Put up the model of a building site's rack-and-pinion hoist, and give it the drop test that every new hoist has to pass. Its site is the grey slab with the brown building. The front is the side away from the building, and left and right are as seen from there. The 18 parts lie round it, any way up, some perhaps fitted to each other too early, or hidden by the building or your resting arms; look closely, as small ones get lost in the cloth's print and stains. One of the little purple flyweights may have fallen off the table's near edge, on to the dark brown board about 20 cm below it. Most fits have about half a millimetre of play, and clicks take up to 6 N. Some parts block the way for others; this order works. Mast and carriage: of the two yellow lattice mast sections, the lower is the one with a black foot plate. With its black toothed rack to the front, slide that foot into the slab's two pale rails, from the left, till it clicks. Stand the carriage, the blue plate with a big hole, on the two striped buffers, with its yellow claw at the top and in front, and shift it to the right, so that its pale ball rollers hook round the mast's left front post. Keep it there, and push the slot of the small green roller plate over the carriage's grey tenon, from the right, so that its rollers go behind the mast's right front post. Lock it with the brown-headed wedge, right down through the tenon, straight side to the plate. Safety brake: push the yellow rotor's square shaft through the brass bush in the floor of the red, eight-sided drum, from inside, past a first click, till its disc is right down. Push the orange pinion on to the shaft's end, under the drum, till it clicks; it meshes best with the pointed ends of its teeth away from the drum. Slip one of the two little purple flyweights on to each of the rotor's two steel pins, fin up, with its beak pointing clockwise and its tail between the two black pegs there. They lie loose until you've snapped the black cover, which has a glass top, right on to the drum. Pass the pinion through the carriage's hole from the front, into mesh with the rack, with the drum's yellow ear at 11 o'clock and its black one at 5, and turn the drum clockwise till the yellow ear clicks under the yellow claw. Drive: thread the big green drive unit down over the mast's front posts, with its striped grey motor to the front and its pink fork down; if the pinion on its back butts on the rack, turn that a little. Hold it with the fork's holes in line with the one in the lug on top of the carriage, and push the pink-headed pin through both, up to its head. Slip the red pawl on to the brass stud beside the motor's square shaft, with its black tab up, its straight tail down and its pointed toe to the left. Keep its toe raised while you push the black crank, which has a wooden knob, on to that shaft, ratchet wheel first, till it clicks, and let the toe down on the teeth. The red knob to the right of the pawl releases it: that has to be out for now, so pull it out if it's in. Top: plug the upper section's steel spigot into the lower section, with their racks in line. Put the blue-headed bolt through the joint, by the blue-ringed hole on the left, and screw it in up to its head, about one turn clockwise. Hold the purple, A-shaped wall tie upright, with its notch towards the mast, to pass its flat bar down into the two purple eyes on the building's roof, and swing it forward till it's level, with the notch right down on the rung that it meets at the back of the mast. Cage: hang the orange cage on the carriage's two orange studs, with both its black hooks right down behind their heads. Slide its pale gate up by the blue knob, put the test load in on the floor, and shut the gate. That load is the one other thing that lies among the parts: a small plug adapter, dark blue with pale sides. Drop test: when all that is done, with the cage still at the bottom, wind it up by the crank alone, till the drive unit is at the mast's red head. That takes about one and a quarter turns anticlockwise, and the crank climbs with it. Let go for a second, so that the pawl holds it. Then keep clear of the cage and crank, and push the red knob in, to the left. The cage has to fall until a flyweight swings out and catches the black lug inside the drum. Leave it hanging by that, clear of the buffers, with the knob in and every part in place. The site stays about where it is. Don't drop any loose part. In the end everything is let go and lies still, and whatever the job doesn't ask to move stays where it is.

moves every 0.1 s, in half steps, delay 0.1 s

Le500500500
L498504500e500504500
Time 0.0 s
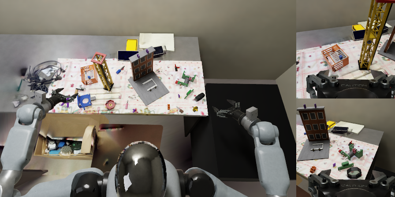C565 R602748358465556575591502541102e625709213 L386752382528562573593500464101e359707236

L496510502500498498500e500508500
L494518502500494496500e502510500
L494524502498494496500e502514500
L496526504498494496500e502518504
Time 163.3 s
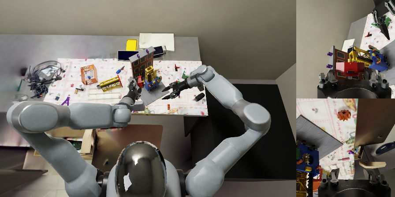C565 R522765378424564489495477403062e614686307 L490731384522545587522585451065e413631296

R537558490513494481500
R535556490513494481500
R535558490513494481500
R533552490513494481500
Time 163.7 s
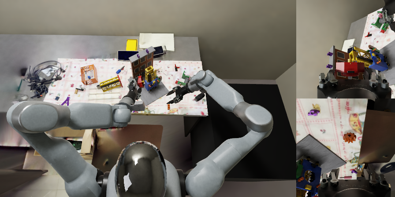C565 R531778377435576493497488401062e615686305 L490731384522545587522585451065e413631296

R520532493507496489500
R514524493505498492500
R518528497507498489500
R516528493505496492500
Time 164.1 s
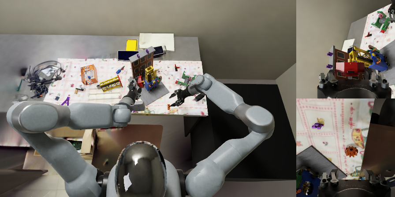C565 R536786376443582496498494400062e616686304 L490731384522545587522585451065e413631296

R512522495504498494500
R510518495504498494500
R510516495
R508512497504498496500
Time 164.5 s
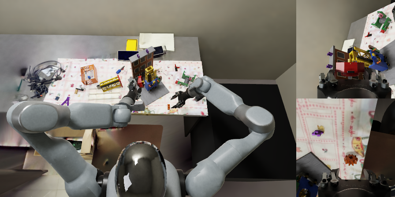C565 R538790375447585497500497400062e616686304 L490731384522545587522585451065e413631296

R508512499
R506512496502500496500
R508512497
R504508496
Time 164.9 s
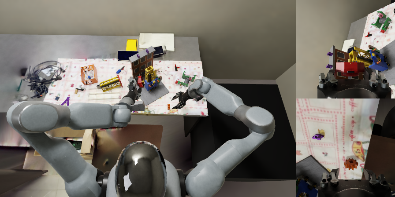C565 R540792375450587499501499400062e616686304 L490731384522545587522585451065e413631296

hold
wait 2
R490518499
R484530499502500500500
R482532497
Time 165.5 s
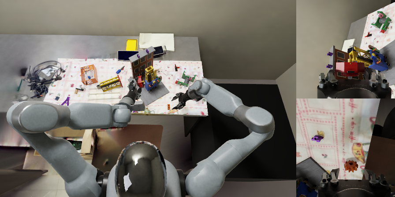C565 R540795375450587500500500400062e616686304 L490731384522545587522585451065e413631296

R486524499
R488518499
R490514501
R490514501
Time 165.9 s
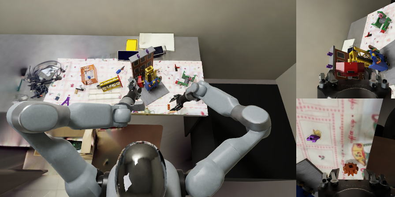C565 R537800374450587500500500400062e615688306 L490731384522545587522585451065e413631296

R490512501
R490512501
R490512501
R492508501
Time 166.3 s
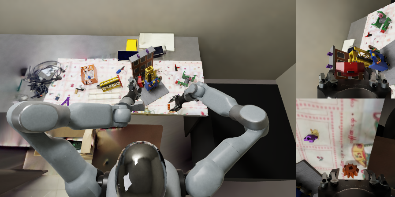C565 R536802374450587500500500400062e614689308 L490731384522545587522585451065e413631296

R494502502
R496500502
R496498502
R496498502
R496498502
R496498502
hold
R498498502500500500460
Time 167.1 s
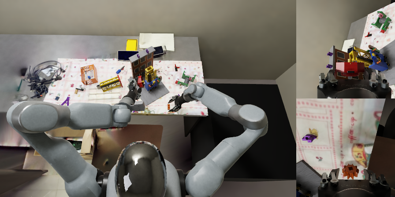C565 R535803374450587500500500400062e613690308 L490731384522545587522585451065e413631296

R498498502500500500460
R500498500500500500460
R500500500500500500460
R500500500500500500460
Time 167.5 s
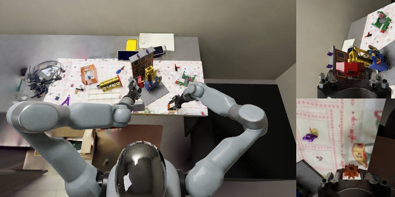C565 R535803374450587500501500400040e613690308 L490731384522545587522585451065e412631296

R500498500500500500460
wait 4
R496478500500502500490 L486514499493496486490
R492458501500504502490 L472530496484492473490
R462462499497510512490 L465540492482490469490
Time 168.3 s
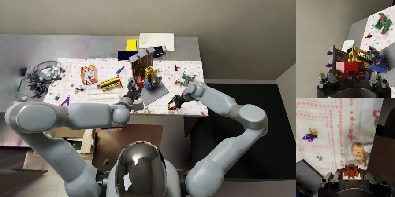C565 R535801374450587500499500400040e613689308 L488733384523546586528581449065e409633296

R437478494491518521490 L470534494484490471490
R451496489493514514490 L480524493487494481490
R451496489493514514490 L480524495487494481490
R435490492491518521490 L476528496486492475490
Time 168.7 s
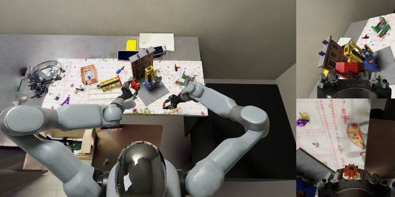C565 R525796374441581502489495401040e614691307 L483738383527551582545569443065e398639295

R449494489495514516490 L476526498489492481490
R451496489493514516490 L478524497489494481490
R437492490491518521490 L476526496484494475490e445544480
R449496489493514514490 L474524498487492481490e455538483
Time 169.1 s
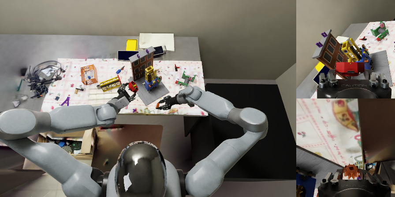C565 R513794373431572507477488403040e615694306 L478744382532553578558555439065e389646292

R447494487493514516490 L478520499489492481490
R435488492491518521490 L476528496486492475490
R449494487493512514490 L474524498489494481490
R445494488495512516490 L476524498489494481490
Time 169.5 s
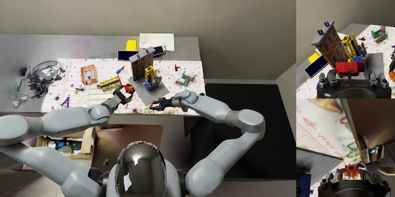C565 R502792372424564512468479408040e615699307 L473749381536556575568539438065e380653288

R433490490493518520490 L476526498486492475490
R447496483493512514490 L476526498489492481490
R445492488493514516490 L476522500489492481490
R435488494491520523490 L476526496484492473490
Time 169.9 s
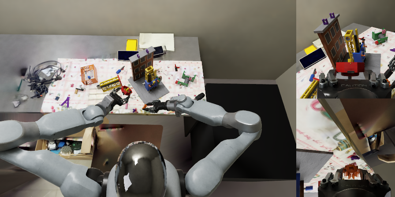C565 R491791371418555519461471413040e614704308 L469753380541556572576524439065e374660284

R445494484493512516490 L476524500489494481490
R447494485493512514490 L476522500489494481490
R435488492491518521490 L474526496486492475490
R445494484493512516490 L472524500489492481490
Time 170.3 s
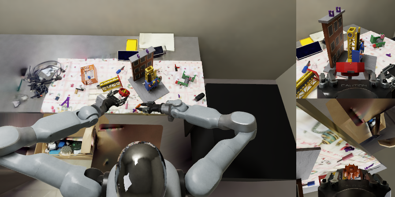C565 R480788371415545527454461420040e611710309 L465758379547556569581505441065e369666280

R447496485493514516490 L476522500489492481490
R435488494491520521490 L476524498486492475490
R445494484491512517490 L476524498489494481490e483536479
R447492485493512516490 L474522500489492481490e483534479
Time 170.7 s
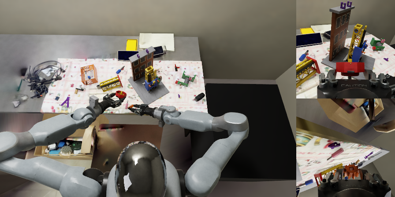C565 R469787369413535535451451428040e607718311 L460763378552554566583487446065e365673276

R437490494493520520490 L474524498486492475490
R445494486493512516490 L476520500489494481490
R447494485491512517490 L474522502489492481490
R440490498491520521490 L474526498486492475490
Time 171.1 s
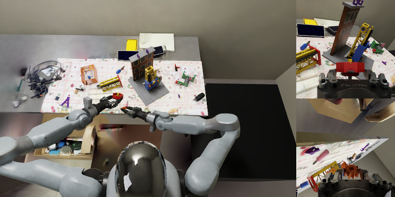C565 R458785368414526543450441436040e600726314 L455767378557552564582470452065e363679272

R445494486493514516490 L474522500491492481490
R457498491493512513490 L476518502493494484490
R460494499495514514490 L484516497491496483490
R457494493495512512490 L480518501491494485490
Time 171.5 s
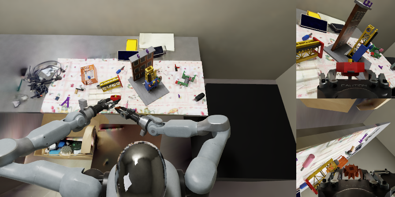C565 R448783367416518552451433444040e593735315 L451772377561548562579454458065e362682271

R468500494495508508490e475552480 L484512501493494488490
R480496497497506508490e488548475 L490506501495496492490
R494504500498504504490 L490506501495498490490
L490508501495498488490
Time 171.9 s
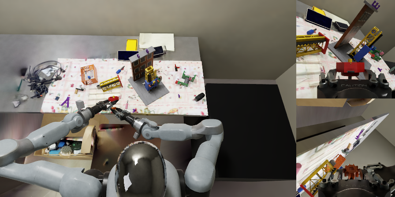C565 R442782366418514556453428449040e588743312 L448775376563547562576446463065e361684271

L486512501495496490490
Re505522480 L490508499495496490490
Re504526476 L490506501495496490490
R504504500 L488508501495498490490
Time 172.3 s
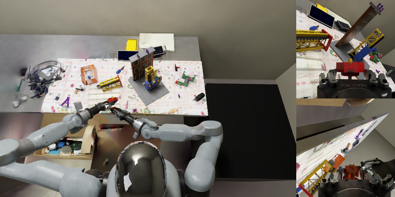C565 R442782366418514556453429448040e588745311 L446777376565545562573439467065e361685271

R504502502 L490506501495498492490
L494502502
hold
hold
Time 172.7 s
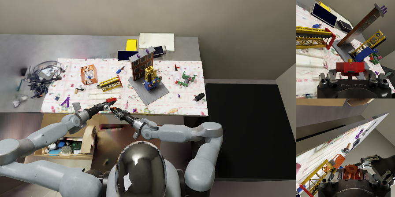C565 R442782366418514556453428449040e588747309 L444778376566544561571436470065e361686271

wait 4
R500498504500502494490
R501496510499504488490
R497486512501504488490
R492486507501504490490
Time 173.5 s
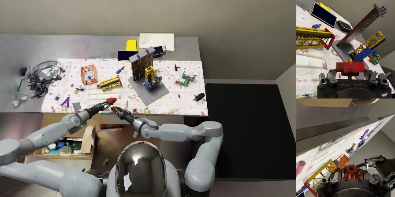C565 R443783368421520558447431451040e588746310 L444778376566543561570436470065e361686272

R492490501e494504500
R494494496e500508494
hold
hold
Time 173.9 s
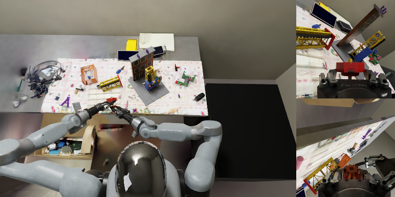C565 R442782368422522559444433451040e587745311 L444778376566543561570436470065e361686272

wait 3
R498498498501504492490
R500498498503508484490
R494492494503508482490
R496496496503510480490
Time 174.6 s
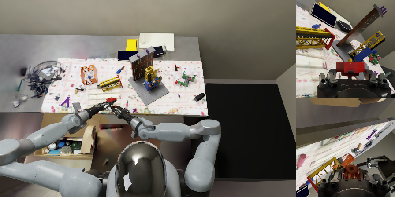C565 R443782369428527563436438454040e585745313 L444778376566543561570436470065e361686272

R494494494503506488490
R493496492
hold
hold
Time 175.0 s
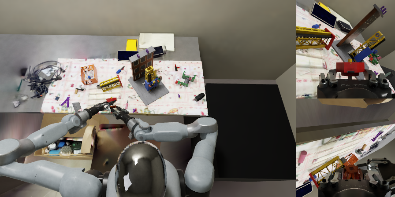C565 R442781368432532566430444455040e581744316 L444778376566543561570436470065e361686272

hold
R498498504
R499494510
R499494512
R497492512
R497494508
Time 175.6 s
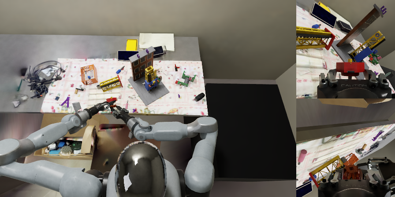C565 R442781369432532566430444455040e581744316 L444778376566543561570436470065e361686272

R498494504
hold
hold
hold
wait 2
